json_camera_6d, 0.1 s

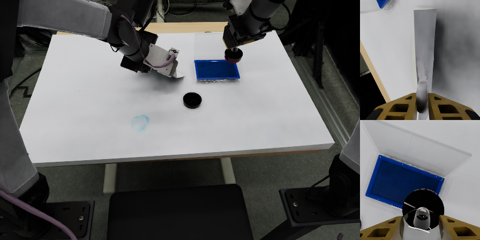R 155 -213 696, -20 26 95, 91 -32 28, 32. L -81 -163 702, 24 7 97, -37 93 2, 8. Camera 549, 4 -60 -80
{"right": {"position": [0.155, -0.213, 0.696], "rotation": [-0.376, -0.911, 0.167, 0.905, -0.323, 0.276], "gripper": 0.032}, "left": {"position": [-0.081, -0.163, 0.702], "rotation": [0.899, 0.363, -0.245, -0.368, 0.929, 0.024], "gripper": 0.008}}

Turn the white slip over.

{"right": {"position": [0.155, -0.213, 0.696], "rotation": [-0.376, -0.911, 0.168, 0.906, -0.323, 0.275], "gripper": 0.000}, "left": {"position": [-0.094, -0.136, 0.691], "rotation": [0.899, 0.363, -0.246, -0.353, 0.932, 0.084], "gripper": 0.000}}
